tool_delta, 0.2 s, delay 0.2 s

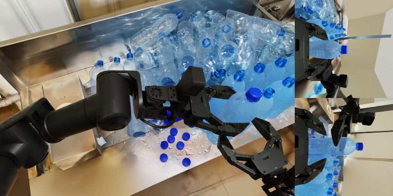R 238 527 246, -37 8 92, 93 -1 38, 95. L 256 473 239, 98 20 2, 2 -1 -100, 72. Camera 797, 0 86 51, 100 0 0

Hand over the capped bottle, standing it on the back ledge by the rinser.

R478498476500497501499 L516502499499503501459
